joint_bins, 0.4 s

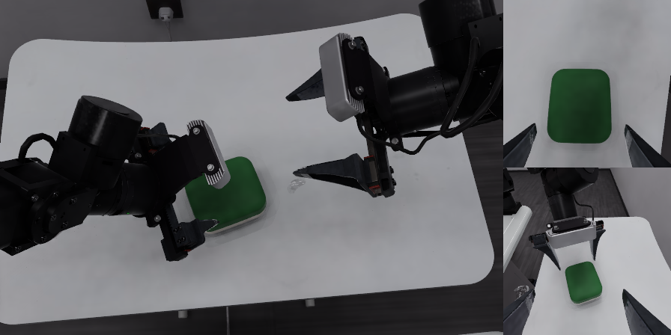R joints 15 89 56 -29 -58 -59, 290 -84 215, 2 89 -46, 100 -4 -2, 88. L joints -33 97 45 -5 22 35, 274 40 95, 17 -61 -78, -96 -27 0, 88. Camera 73 -9 687, 36 -3 -93, -9 -100 0

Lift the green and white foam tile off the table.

128 128 128 128 128 128 255 130 150 124 153 131 130 255
